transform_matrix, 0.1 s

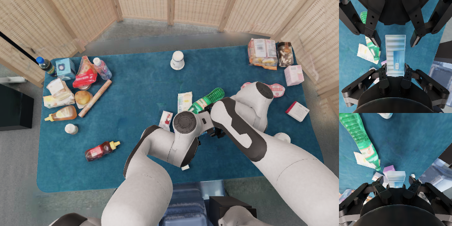R 420 -92 163, -18 39 -90, -92 -40 1, 80. L 392 -27 146, 7 -18 -98, -92 -39 0, 50. Camera 239 75 1100, 24 0 -97, 2 -100 0
right matrix: 0.356 -0.917 -0.182 0.420 -0.831 -0.400 0.388 -0.092 -0.428 0.013 -0.904 0.163; gripper: 0.080
left matrix: 0.386 -0.920 0.071 0.392 -0.903 -0.392 -0.177 -0.027 0.190 0.005 -0.982 0.146; gripper: 0.050

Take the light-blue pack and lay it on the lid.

right matrix: 0.354 -0.919 -0.173 0.419 -0.835 -0.394 0.384 -0.090 -0.422 0.009 -0.907 0.161
left gripper: 0.010
